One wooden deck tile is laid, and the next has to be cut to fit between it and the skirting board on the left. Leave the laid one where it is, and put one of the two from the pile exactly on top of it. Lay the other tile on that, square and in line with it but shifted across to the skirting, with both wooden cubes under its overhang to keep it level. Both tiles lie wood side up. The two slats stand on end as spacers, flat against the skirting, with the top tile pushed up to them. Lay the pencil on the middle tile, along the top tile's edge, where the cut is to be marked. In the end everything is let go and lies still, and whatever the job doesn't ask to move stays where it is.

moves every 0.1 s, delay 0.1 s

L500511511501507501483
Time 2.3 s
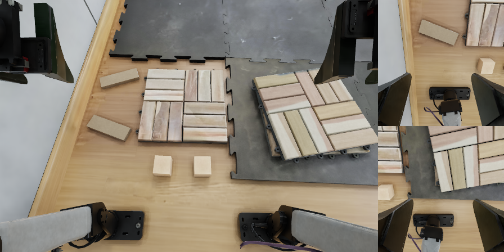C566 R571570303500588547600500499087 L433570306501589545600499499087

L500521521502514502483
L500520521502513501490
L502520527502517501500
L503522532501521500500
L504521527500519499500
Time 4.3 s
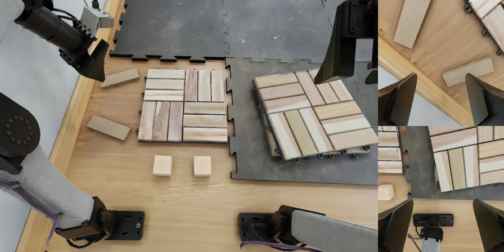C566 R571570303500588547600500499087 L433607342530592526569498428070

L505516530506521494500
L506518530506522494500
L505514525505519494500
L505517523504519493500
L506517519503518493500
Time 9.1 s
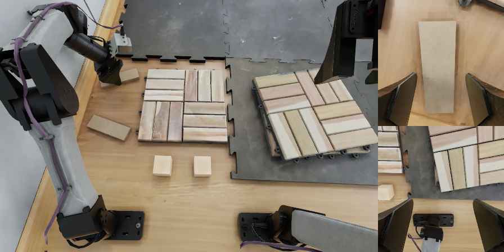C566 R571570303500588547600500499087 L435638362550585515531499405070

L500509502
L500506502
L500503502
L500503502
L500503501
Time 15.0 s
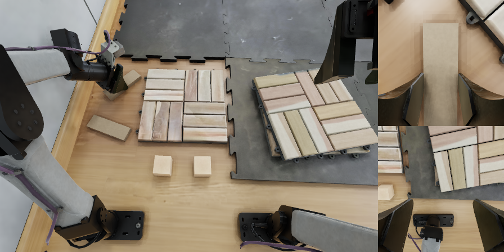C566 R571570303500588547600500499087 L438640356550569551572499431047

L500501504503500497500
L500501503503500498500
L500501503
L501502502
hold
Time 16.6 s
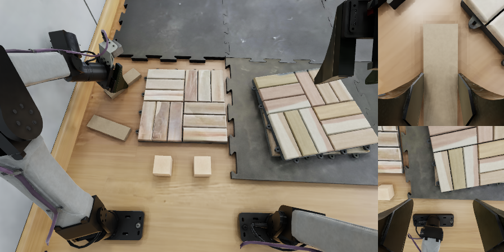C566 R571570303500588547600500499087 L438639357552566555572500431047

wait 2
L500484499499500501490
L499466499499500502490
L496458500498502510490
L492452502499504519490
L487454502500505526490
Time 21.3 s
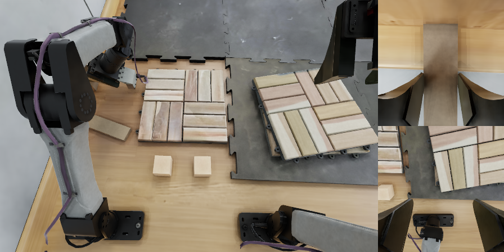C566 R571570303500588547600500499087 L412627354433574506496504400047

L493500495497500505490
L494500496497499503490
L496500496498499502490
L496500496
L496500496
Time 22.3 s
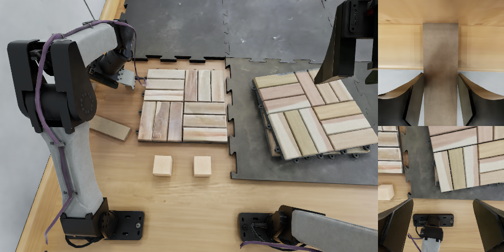C566 R571570303500588547600500499087 L411627354430571505495502400047

L498500497
L498500497
L498500497
L498500497
L498500497
L499500497
L499500497
L499500497
L498500497498500500526
L498500497498500500526
L501499499500500500519
L500500500500500500500
L500500500500500500500
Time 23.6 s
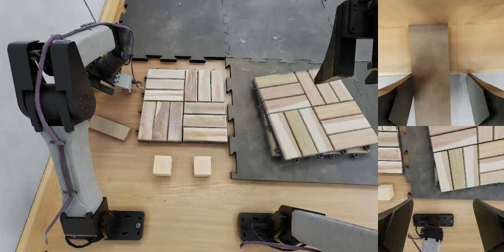C566 R571570303500588547600500499087 L408629351428569499497496400072

hold
hold
hold
L501501501
L502499505
L503498510
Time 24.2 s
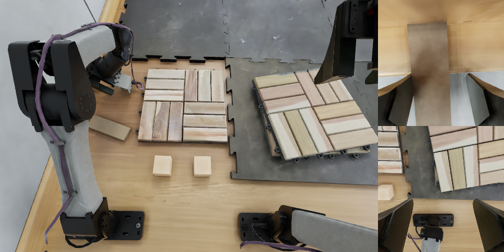C566 R571570303500588547600500499087 L408628351427568499497495400072

L507495511
L511492513504500498500
L518489513506500498500
L524485514507500498500
L524469512509500498500
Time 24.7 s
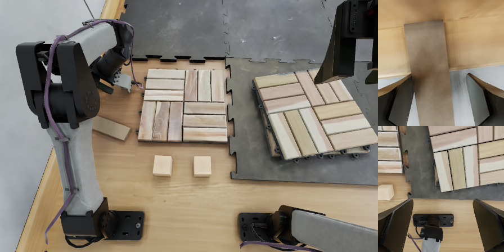C566 R571570303500588547600500499087 L408628351427568493498488401072

L524453511510501497500
L532454500516497494500
L542461490521494491500
L550472481526491487500
L555478477530489484500
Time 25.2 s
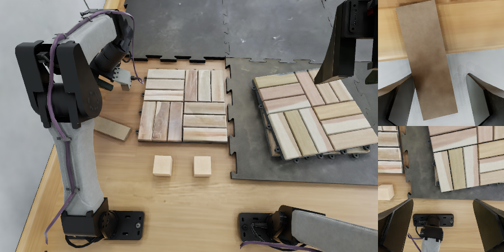C566 R571570303500588547600500499087 L411621347427568489505490401072

L546481488528491485500
L546487492530490484500
L548493492531488483500
L543493496527491485500
L548491497530490483500
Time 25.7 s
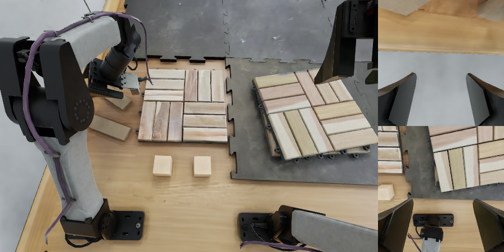C566 R571570303500588547600500499087 L420620334434574489520503402072

L550493494532488482500
L544492497528491484500
L548492496529489482500
L551495494530487481500
L545495497526490482500
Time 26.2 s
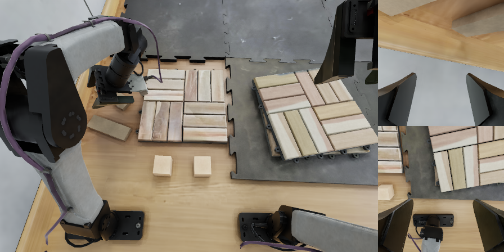C566 R571570303500588547600500499087 L428620325441580493534517408072

L549494496527489481500
L552496494528487480500
L547495497525490482500
L550494495526489480500
L552495493527486478500
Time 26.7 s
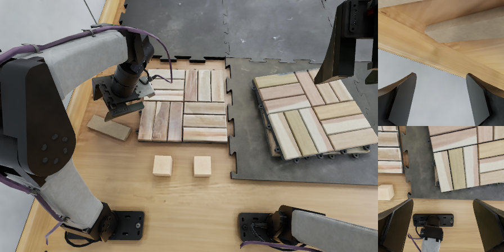C566 R571570303500588547600500499087 L436621316449586496550526417072

L547495496523489480500
L551493495524488479500
L554494492524486478500
L548495495521490480500
L551493494522488478500
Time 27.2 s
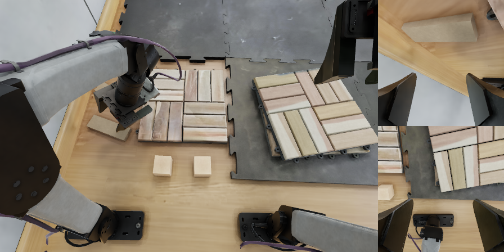C566 R571570303500588547600500499087 L444621307457590500566531431072

L554493491523485477500
L549493494520489479500
L553491492521488477500
L555492489521485475500
L549493492518489477500
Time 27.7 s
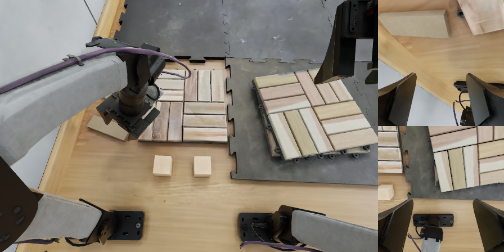C566 R571570303500588547600500499087 L452621298466594505579531447072

L553491491518488476500
L556491489518485474500
L551493492516489477500
L554491489516487475500
L556491486516485473500
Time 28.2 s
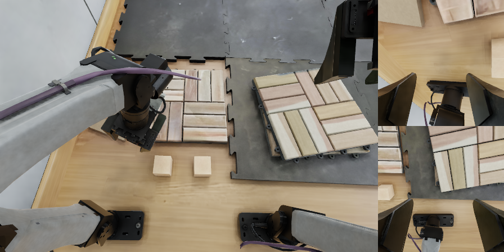C566 R571570303500588547600500499087 L460620289475596509590527465072

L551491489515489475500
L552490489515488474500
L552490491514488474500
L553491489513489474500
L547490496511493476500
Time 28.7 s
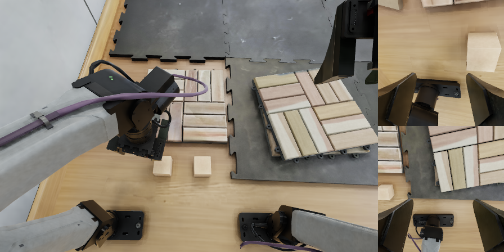C566 R571570303500588547600500499087 L467620281483598514597519483072

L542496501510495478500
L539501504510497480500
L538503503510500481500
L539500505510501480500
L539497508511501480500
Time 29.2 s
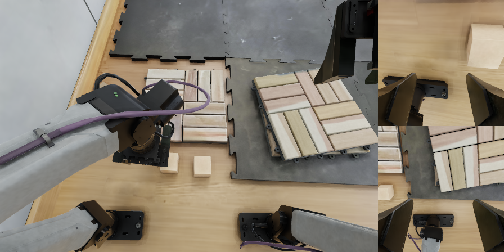C566 R571570303500588547600500499087 L470623277485598514598516492072

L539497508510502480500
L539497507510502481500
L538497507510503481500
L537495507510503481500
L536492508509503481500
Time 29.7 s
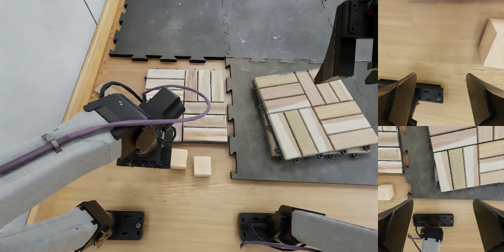C566 R571570303500588547600500499087 L471627276487598515599514495072

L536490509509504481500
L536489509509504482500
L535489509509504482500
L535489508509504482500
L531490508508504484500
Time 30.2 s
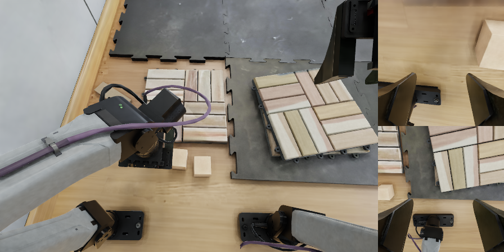C566 R571570303500588547600500499087 L473627276490598517599511495072

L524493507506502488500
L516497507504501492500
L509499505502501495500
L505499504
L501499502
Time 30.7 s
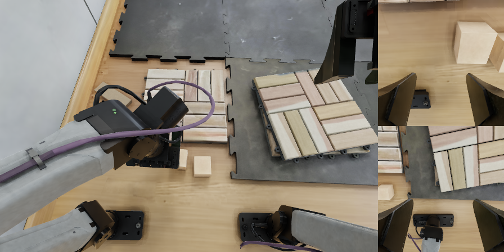C566 R571570303500588547600500499087 L479625277502597522600499493072

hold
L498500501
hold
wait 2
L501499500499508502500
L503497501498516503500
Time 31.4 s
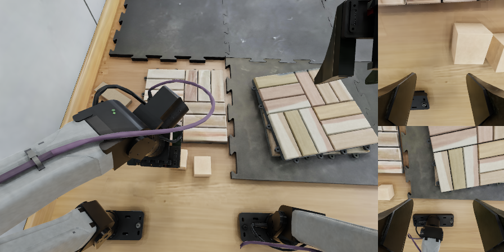C566 R571570303500588547600500499087 L480625278504597523600498492072

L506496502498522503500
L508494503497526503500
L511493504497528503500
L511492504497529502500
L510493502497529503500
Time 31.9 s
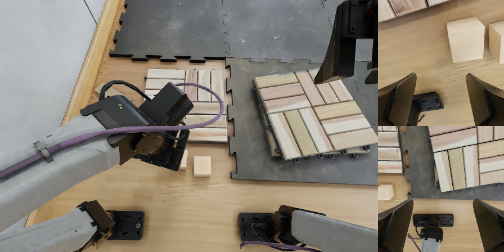C566 R571570303500588547600500499087 L482624279507598520594500467072

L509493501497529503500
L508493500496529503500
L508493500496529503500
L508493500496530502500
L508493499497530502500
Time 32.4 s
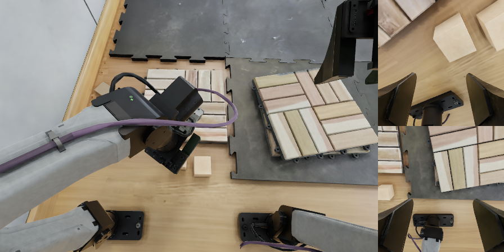C566 R571570303500588547600500499087 L485622280511598516578501438072

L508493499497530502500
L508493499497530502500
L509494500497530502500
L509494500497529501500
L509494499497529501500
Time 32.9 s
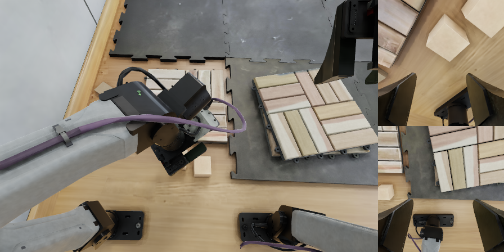C566 R571570303500588547600500499087 L488620281515598511552502414072

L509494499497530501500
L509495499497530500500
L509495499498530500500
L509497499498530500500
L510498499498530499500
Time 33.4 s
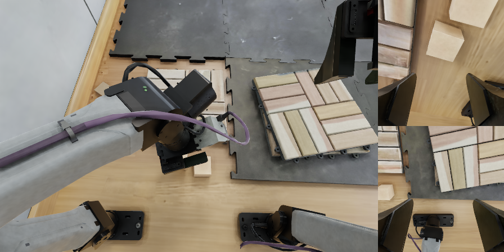C566 R571570303500588547600500499087 L491619282519598506520502402072

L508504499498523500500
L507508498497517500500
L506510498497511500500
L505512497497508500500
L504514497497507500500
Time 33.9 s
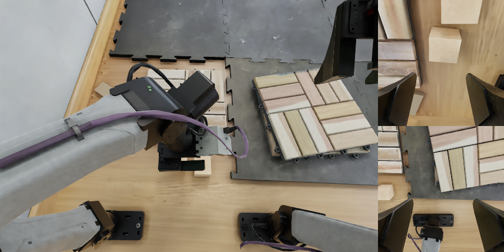C566 R571570303500588547600500499087 L492620282521598502497503400072

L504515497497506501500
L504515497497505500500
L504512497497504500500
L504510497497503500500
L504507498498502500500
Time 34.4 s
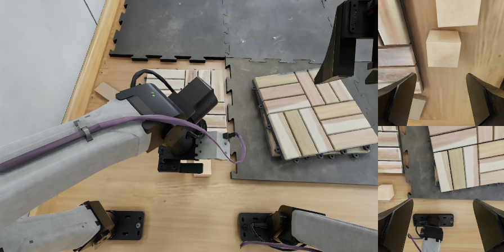C566 R571570303500588547600500499087 L492623282521598501492502400072

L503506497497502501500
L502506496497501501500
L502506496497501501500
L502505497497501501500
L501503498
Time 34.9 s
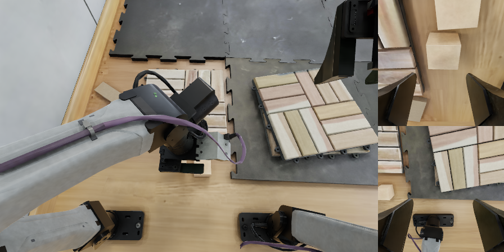C566 R571570303500588547600500499087 L493624282521598499491501400072

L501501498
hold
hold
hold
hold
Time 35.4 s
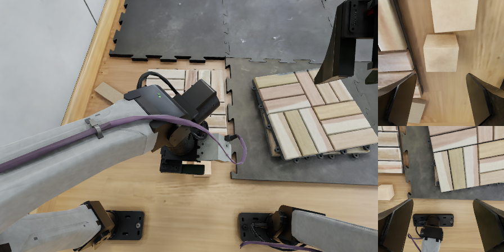C566 R571570303500588547600500499087 L493625281520598498490500401072

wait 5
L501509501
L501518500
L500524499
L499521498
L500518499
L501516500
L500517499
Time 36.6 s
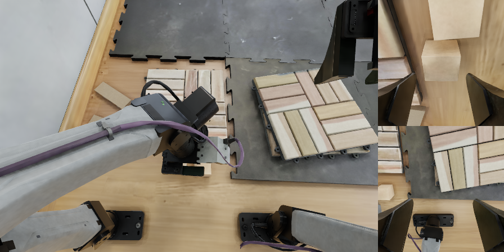C566 R571570303500588547600500499087 L494630281521598498490500401072

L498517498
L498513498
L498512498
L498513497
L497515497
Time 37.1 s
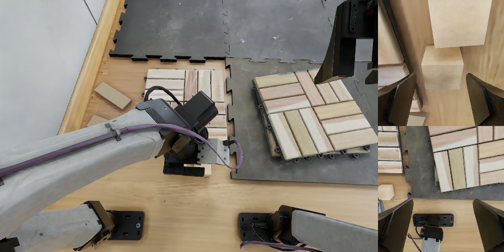C566 R571570303500588547600500499087 L494633282522598499489501401072

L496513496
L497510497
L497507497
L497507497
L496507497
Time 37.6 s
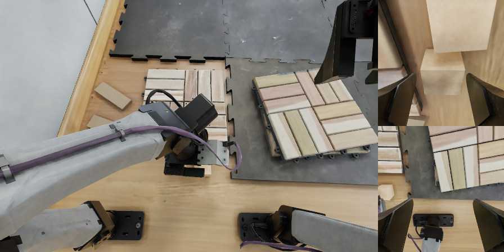C566 R571570303500588547600500499087 L495635282522598499489501401072

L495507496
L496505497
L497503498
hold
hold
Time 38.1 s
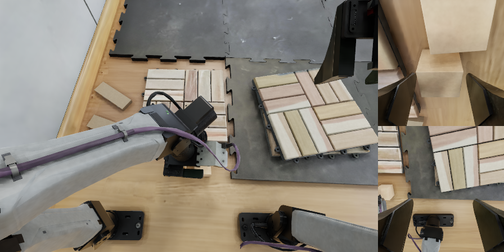C566 R571570303500588547600500499087 L494637281520598498490500401072

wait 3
L499482501500499501500
L498464502500498501500
L493459510501490503500
L486460516502483505500
L476471517503477509500
L469479519503474511500
L469484520504473512500
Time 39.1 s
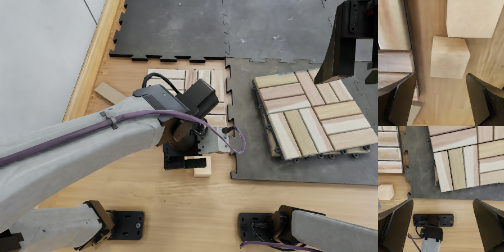C566 R571570303500588547600500499087 L492628285517598500505499400072

L470486522504472512500
L471488523505472512500
L471488523506472512500
L471488523507472511500
L471487524508472511500
